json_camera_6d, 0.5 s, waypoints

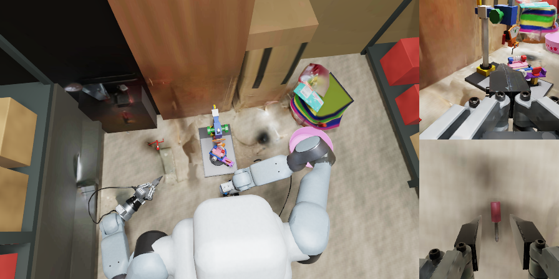R 115 294 1427, -12 37 92, -29 -90 32, 29. L -233 182 1221, 67 -66 34, 74 63 -24, 0. Camera 1493, -1 -34 -94
{"right": {"position": [0.115, 0.294, 1.427], "rotation": [-0.948, 0.232, -0.218, -0.294, -0.899, 0.325], "gripper": 0.029}, "left": {"position": [-0.233, 0.182, 1.221], "rotation": [0.057, -0.409, -0.911, 0.740, 0.629, -0.236], "gripper": 0.000}}

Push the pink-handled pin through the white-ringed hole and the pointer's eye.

{"right": {"position": [0.113, 0.305, 1.460], "rotation": [-0.947, 0.240, -0.215, -0.301, -0.898, 0.322], "gripper": 0.028}, "left": {"position": [-0.233, 0.182, 1.221], "rotation": [0.057, -0.410, -0.910, 0.741, 0.629, -0.237], "gripper": 0.000}}
